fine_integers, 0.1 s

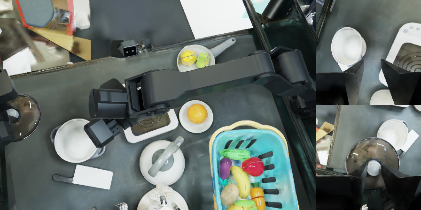R -139 -299 188, -4 22 -98, 97 22 1, 23. L -83 -85 101, -15 -45 -88, -44 83 -35, 32. Camera 119 -29 781, -30 9 -95, 27 96 1
-13862,-29925,18842,-18475,-23233,-2184,2293,-8257,-8541,10051,5900,-27643,6082,3215

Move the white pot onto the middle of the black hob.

-13883,-29933,18868,-18458,-23262,-2156,1675,-8284,-9254,9897,5689,-27682,6228,3232
